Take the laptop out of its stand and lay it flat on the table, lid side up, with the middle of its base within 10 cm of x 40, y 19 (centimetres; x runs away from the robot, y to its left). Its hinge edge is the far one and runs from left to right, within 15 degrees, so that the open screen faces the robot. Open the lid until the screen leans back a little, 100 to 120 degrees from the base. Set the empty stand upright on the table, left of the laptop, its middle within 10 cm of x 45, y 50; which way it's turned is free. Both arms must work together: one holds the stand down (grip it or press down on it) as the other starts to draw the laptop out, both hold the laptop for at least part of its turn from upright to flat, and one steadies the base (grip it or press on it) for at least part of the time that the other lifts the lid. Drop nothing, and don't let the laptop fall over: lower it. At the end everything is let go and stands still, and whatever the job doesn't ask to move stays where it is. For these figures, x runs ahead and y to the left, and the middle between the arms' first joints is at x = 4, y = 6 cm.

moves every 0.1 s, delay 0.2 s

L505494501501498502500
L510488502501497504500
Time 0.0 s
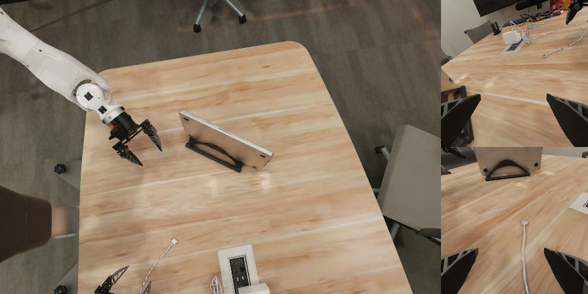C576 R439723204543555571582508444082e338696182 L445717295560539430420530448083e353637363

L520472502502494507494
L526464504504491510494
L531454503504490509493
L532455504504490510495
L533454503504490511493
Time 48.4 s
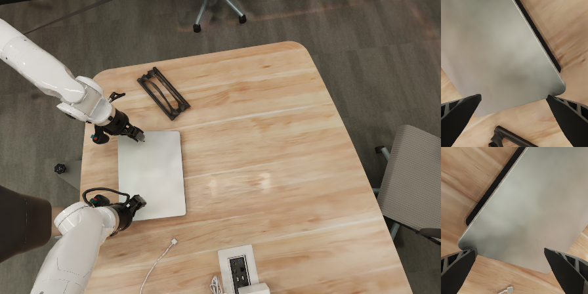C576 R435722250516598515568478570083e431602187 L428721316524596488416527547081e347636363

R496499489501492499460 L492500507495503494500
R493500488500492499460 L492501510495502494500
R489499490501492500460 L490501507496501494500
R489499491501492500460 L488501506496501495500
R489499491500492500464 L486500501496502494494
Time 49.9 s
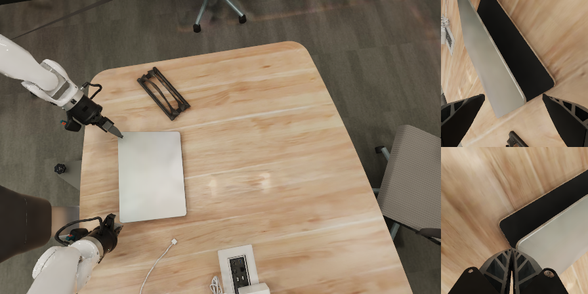C576 R424724240513593534532463587000e427598177 L414719317556572458441570541070e335608357

R494514499507496498500 L494500495496502494500
R496514499507497498500 L497500492496502494500
R496515499507497498500 L498500490495501494500e516505505
R498509499504498499500 L499501494497500496500e518501504
R498508501503500499500 L499502493498501497500
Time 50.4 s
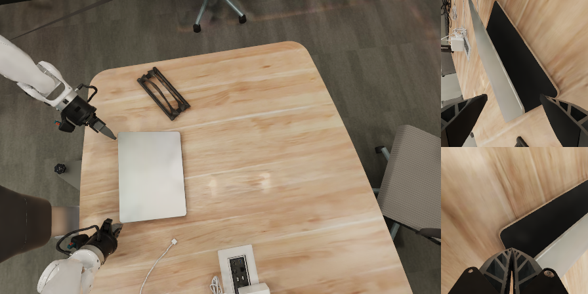C576 R422731241514586548524449583000e430606175 L411718313563561451451580536066e339608357

R499508505506500498500 L501498491496502494500
R497507502504500499500 L500499493497501496500
R499506502504501499500 L499501496498501497495e510504503
R500506506505502499500 L500500494497501496495e511505503
R499507505504503499500 L500501494498501497500
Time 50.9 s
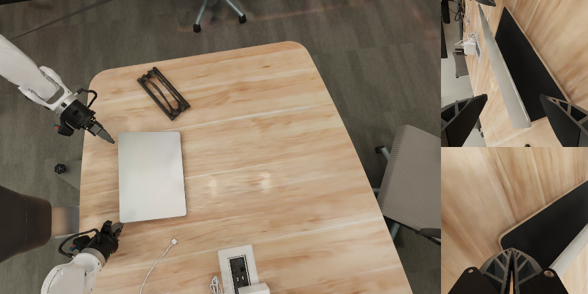C576 R421734242516582555522442579000e433613174 L411718310566553447458585533064e344610359

R499503505503501499500 L500500495499501498500
R499503504503501500500 L500499497499501498500
R501503505504502499500 L500500498499500498500
R500504505504502499500 L500501499499500498500
R499504504503501499500 L500500498e506502501
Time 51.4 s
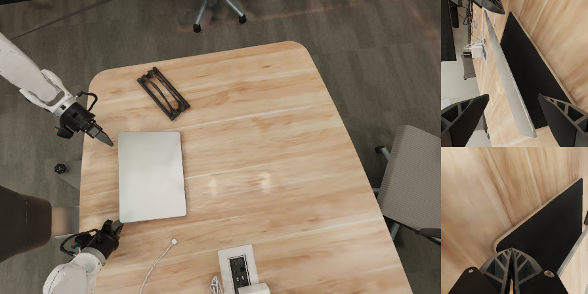C576 R422736244520578560524437574000e434620172 L411718307567549444462587531062e346613360

R500503504502501499500 L500500499499500499500e507501501
R500503503502501499500
R500503502 L500501500
R499504501502501500500
R500503501
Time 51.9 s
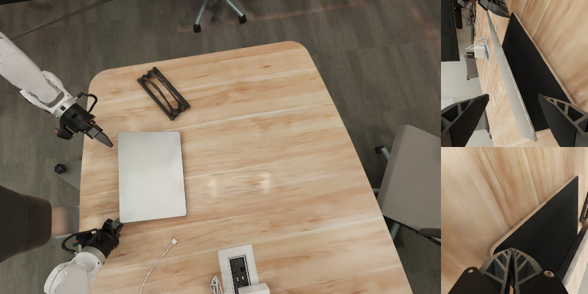C576 R421738246522575562525434571000e434625171 L411718306568547443464588530062e347613361

R500504501501501500500
R500502501
R499502500
R500502499
R500503498
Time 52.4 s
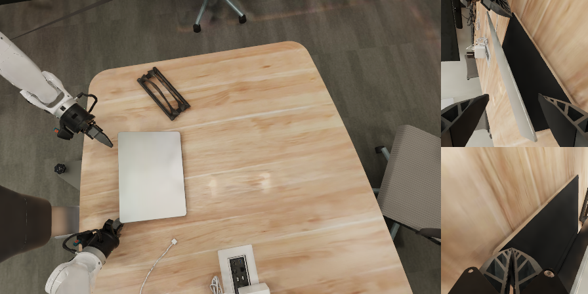C576 R421739246523574564525432569000e434627171 L411718306568547443464588530062e347614361

R500504498
R499504498
R499504498
R499504497
R499504497
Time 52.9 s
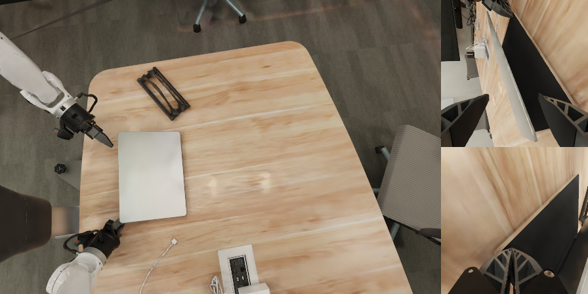C576 R422740246524573565525431568000e434628171 L411718306568547443464588530062e347614361

R499504496
R499504496
R498504496
R498504496
R499504496
R499504496
R499504496
R498504496 L502500497
R498504496 L503501493
R499504496 L506501485
R499504496 L509502480
R498504496 L512501477
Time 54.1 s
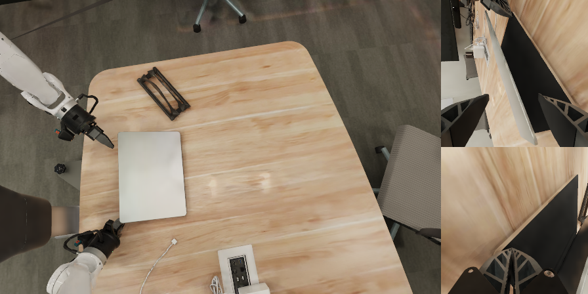C576 R422740246524572565525431568000e434629171 L412719304568548444463588531062e347616361

R499504496 L513501477
R499504496 L514499479
R498504496 L514498481
R498504496 L514494484
R499504496 L513490486
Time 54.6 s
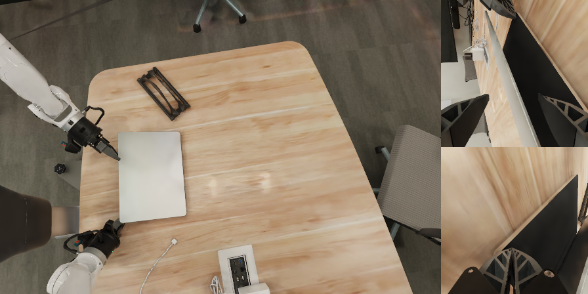C576 R422740246524572565525431568000e434629171 L418721294568548444463588531062e346622362

R499504496 L512483491
R499504496 L511477494
R498504496 L514469496
R498504496 L516466497
R498504496 L520465498
